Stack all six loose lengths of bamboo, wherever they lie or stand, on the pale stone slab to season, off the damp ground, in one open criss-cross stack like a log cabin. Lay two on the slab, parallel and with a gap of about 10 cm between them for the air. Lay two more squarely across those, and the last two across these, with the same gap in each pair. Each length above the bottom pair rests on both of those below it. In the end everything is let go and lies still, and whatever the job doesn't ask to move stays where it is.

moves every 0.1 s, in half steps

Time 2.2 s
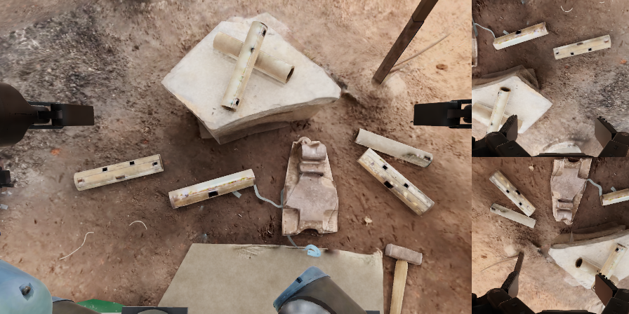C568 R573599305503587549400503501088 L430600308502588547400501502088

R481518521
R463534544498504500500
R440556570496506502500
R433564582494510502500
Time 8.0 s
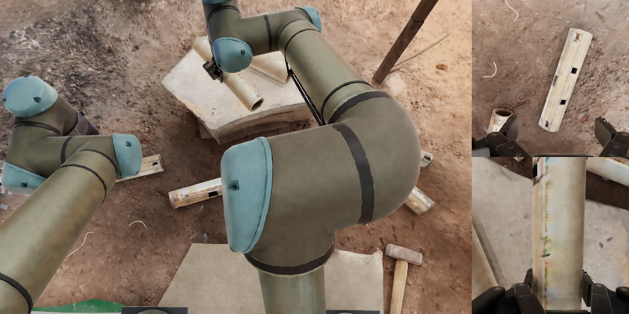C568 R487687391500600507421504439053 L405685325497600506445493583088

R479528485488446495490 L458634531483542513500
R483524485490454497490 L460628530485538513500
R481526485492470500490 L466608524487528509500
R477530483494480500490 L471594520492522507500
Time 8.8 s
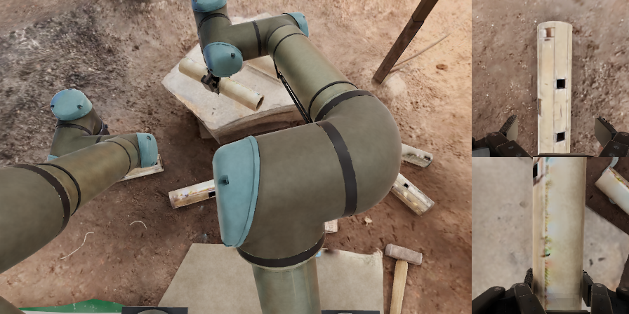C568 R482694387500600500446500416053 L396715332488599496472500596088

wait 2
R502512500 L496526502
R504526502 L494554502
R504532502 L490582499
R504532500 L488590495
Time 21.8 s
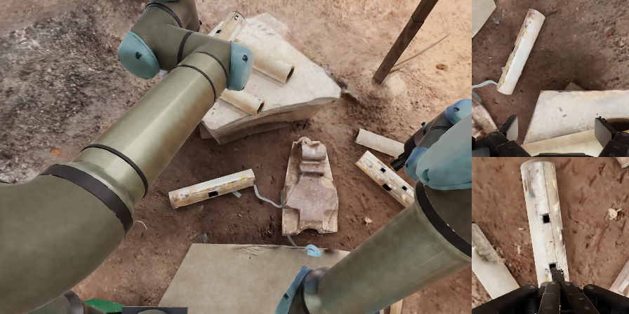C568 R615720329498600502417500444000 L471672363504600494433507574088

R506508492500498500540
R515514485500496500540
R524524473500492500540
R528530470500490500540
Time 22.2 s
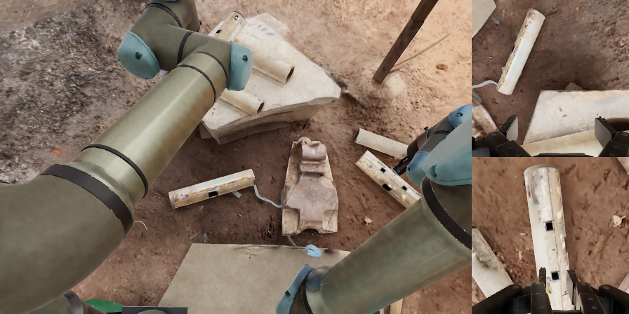C568 R618723326498600502419500441032 L471672363504600494433507574088

R532540464500488500540
R536544462500486500540
R537556460500484502537
R534564464500484502525
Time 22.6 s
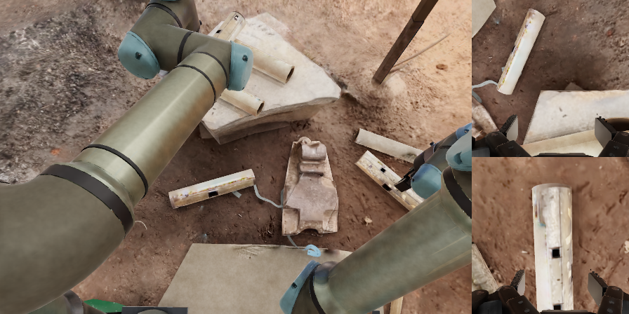C568 R625731320498600502424500435081 L471672363504600494433507574088

R519570477500490502513
R507570488
R496562498
R498554500
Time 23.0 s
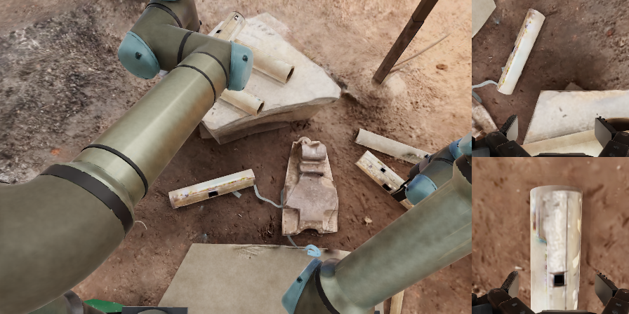C568 R626743317498600502426499432088 L471672363504600494433507574088

R498544502
R498538502
R498532502
R498526502
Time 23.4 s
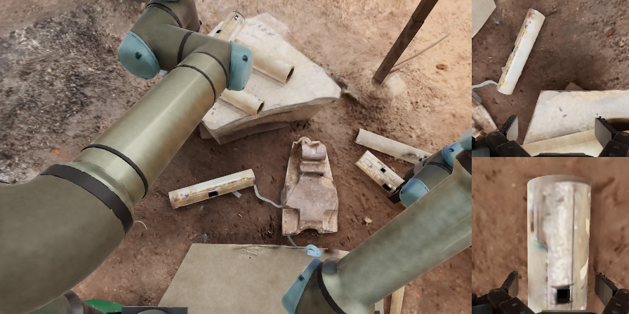C568 R626750317498600502426499432088 L471672363504600494433507574088

R498512502500498500460
R498498502500498500460
R498494500500500500460
R498494500500500500460
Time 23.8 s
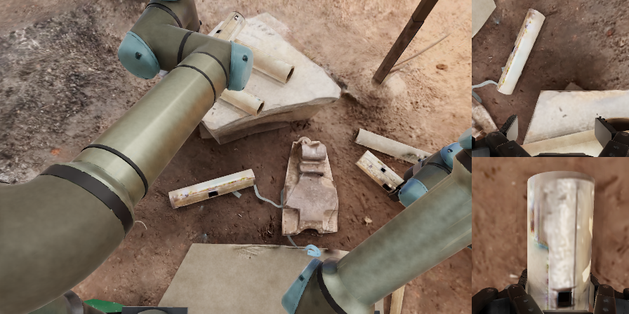C568 R626751317498600502427499432063 L471672363504600494433507574088

R498498500500500500460
R498498500500500500460
R498492500500500500460
R498484500
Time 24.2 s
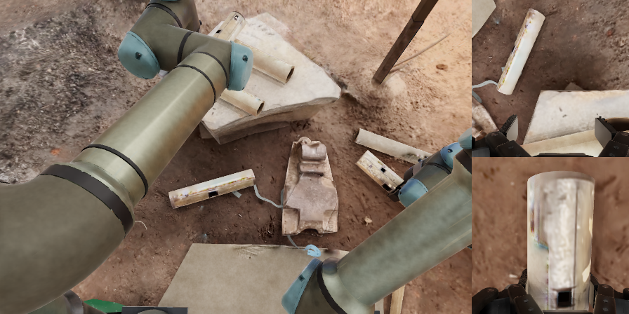C568 R626750317498600502426499432062 L471672363504600494433507574088

R500478500
R500476500
R500484500
R498492500
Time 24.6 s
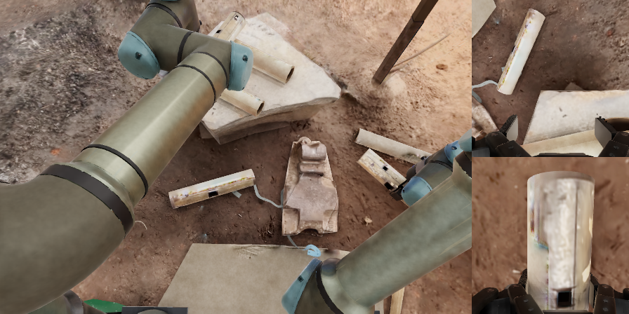C568 R626747317498600502426500432062 L471672363504600494433507574088

hold
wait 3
R500474500 L499524480498504500500
R500448500 L499550458496508498500
R494414504500502500490 L498580430494518498500
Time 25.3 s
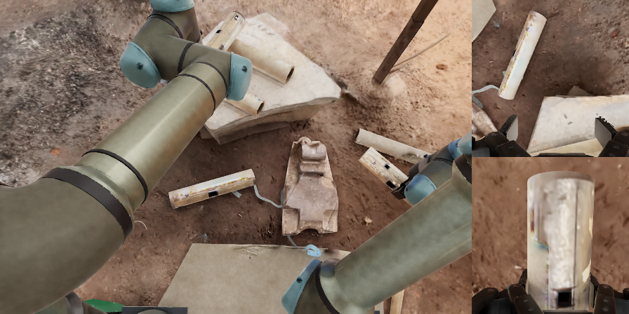C568 R626743317498600502427499432062 L471676360504600493434508575088

R486398507500504500490 L499592420492524496500
R460384524500514500490 L500604410492530496500
R442380534502524500490 L500608406492530496500
R419386547502534500490 L500614404492530496500
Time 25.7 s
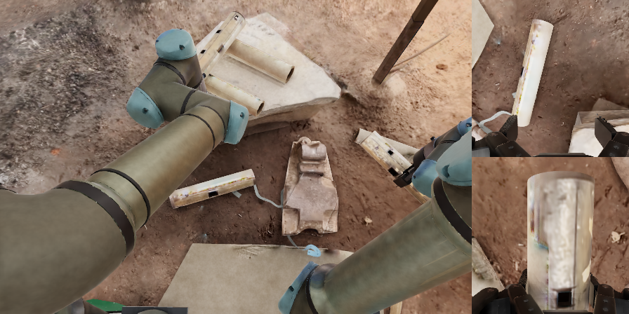C568 R620723321498600502422499438062 L471693344505599488448513584088

R415392551502536500490 L498616406490530497500
R404402556500538500490 L499618412490530497500
R404404558500538498490 L499616418490530497500
R396414560500540498490 L502604440492522496500
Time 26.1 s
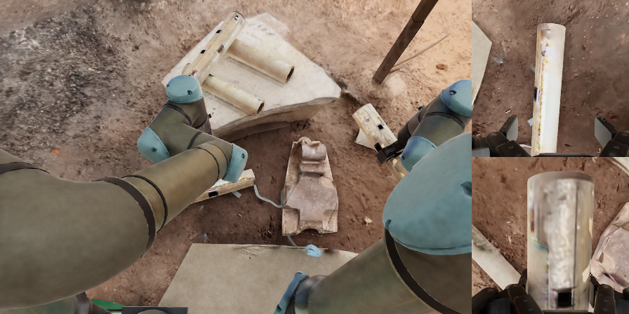C568 R604704330498600503409500458062 L470714328504598482464519592088

R392420561502540500490 L501592456494516498500
R388432565502540500490 L503554480498508498500
R386438569502538500490 L501524488
R379450573500538500490
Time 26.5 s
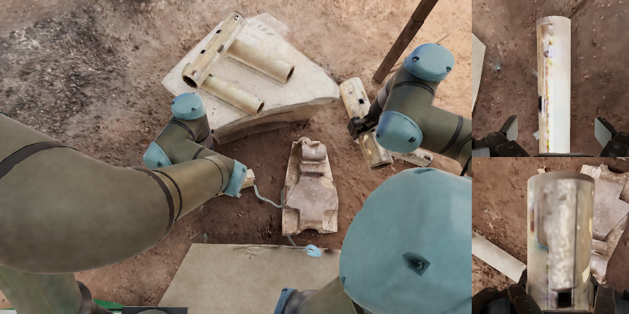C568 R583691342500600504402500481062 L471725323504598479472521594088

R379456573500538500490
R375466572500540500490
R375472572500540500490
R373482572500540500490
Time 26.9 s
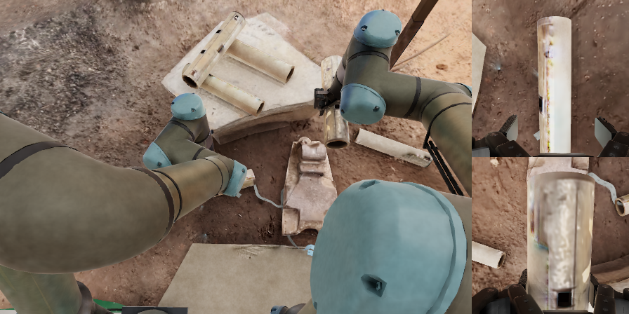C568 R558684356501600504400500509062 L471726323504598479472521594088

R373486574500538500490
R373492574502538500490
R373494574502538500490
R373498574500538500490
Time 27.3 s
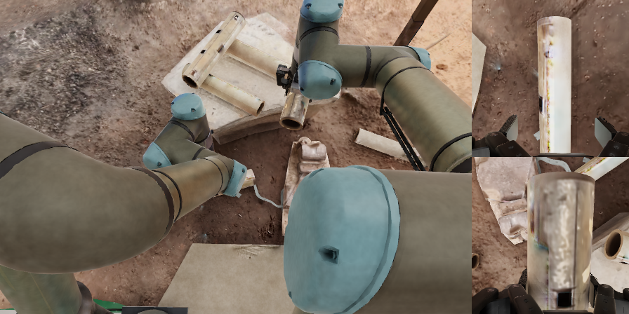C568 R538682368502600505405500530062 L470726323504598479472521594088

R371500574500538500490
R382502569500532500490
R390504563500528500490
R413502551500516500490
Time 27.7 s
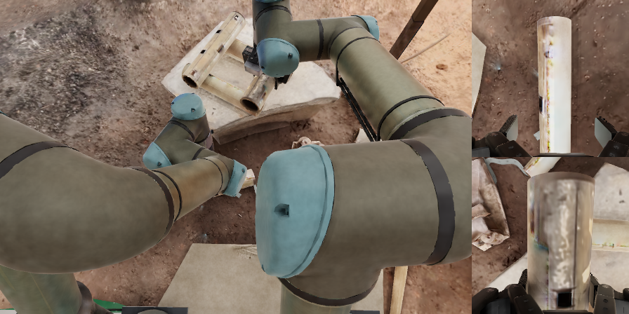C568 R514682382503600504414500551062 L470726323504598479472521594088

R427502542500510500490
R463502522
R483504511
R502504500
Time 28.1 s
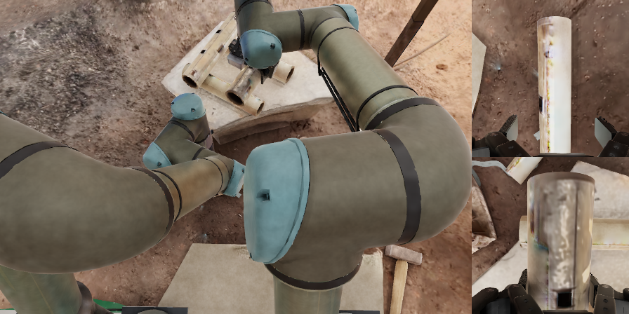C568 R507682386503600504415500553062 L470726323504598479472521594088

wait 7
R502512502496500502490 L483522487508500506500
R506526502494498504490 L466546474517498511500
R506530502494498504490 L462574468521498515500
R502524502 L474582474517500511500
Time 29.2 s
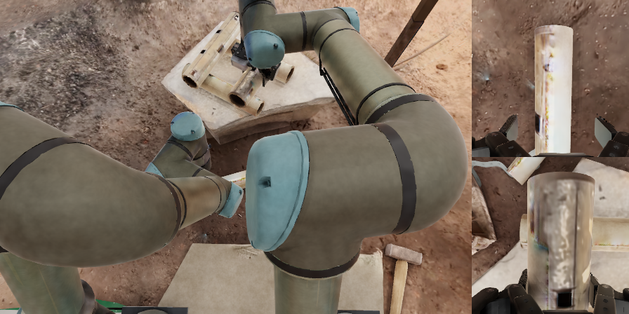C568 R508686386501600501415501552062 L466734319498599489470510595088

R498520500 L487586483510500507500
R498518500 L491582487
R498510500 L496570492
L496556494
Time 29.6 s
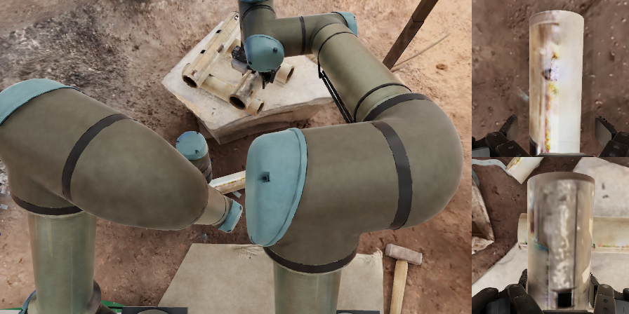C568 R508689386501600501415501552062 L464748317497600492470507595088

R498500500500500502525 L500526498498500502460
R498498500500500502525 L500504500498500502460
R500498500500500500525 L500494500500500500460
R500498500500500500519 L500496500502500500460
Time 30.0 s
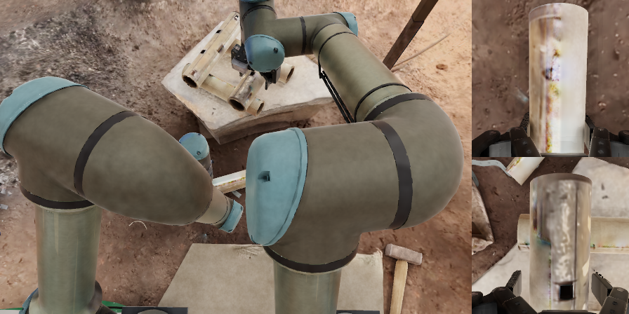C568 R508689386501600501415500552084 L464749317496600491470507595057

R500498500500500500506 L500500498500500500460
L498500498500500500460
L498500500500500500460
hold
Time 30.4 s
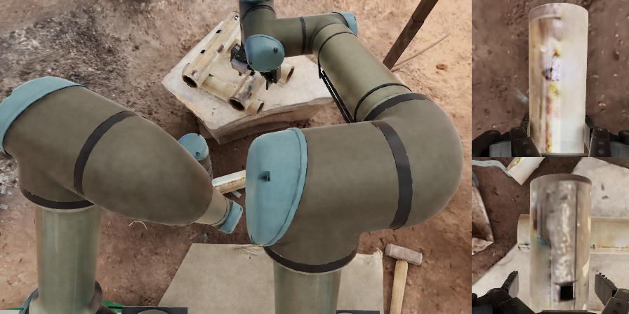C568 R508689386501600501415500552087 L464749317497600492470507595057

hold
hold
hold
R502468504 L500480500
R504436506 L500460498
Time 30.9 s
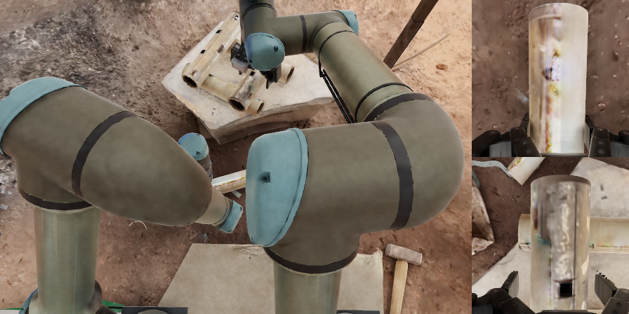C568 R508686387501600501415500552087 L464748317496600492470507595057

R517400509500506500500 L502430500
R528388506500512500500 L502418500
R572412494500526502500 L502398506500508500490
R607446481500532502500 L502388508500516498490
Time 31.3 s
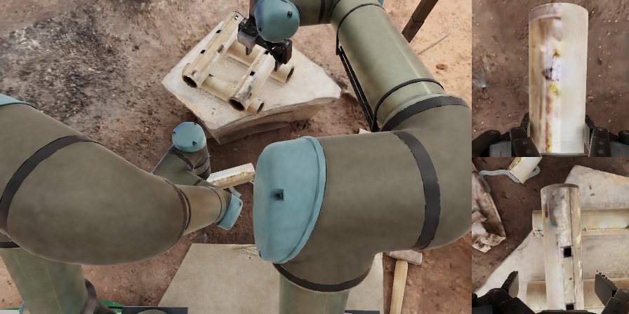C568 R516668387500600501420500560087 L464732317496600491472507596057

R636500468498540504500 L505378520502524498490
R632526466498540504500 L506378526502526496490
R630552464500542504500 L508378537502528498490
R628558464500542502500 L508380541502530496490
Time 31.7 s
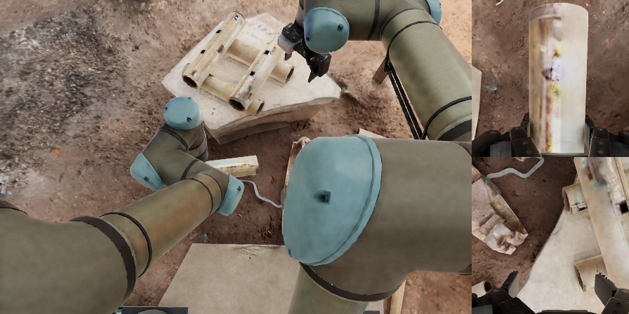C568 R540673381498600500438499578087 L465710322496600493489507599057

R624568464500542502500 L511382549504530498490
R622570463498542504500 L511386553504530496490
R620574463498542504500 L512390561502528498490
R620574463498542504500 L512394567502528496490
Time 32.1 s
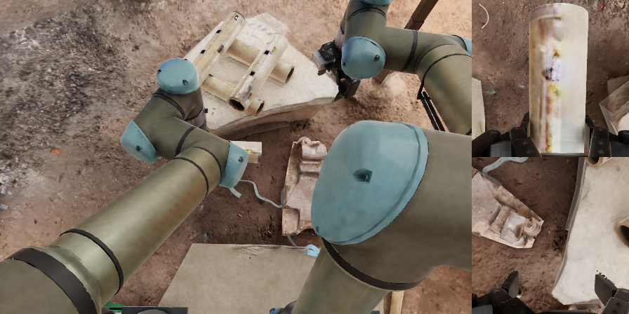C568 R563685375497600500461498592087 L467690332497600495507505600057

R618578463498542504500 L517402579502528498490
R619580461498542504500 L517412587502530496490
R619578461498542504500 L520426599502530498490
R619578461500542504500 L520440605502530498490
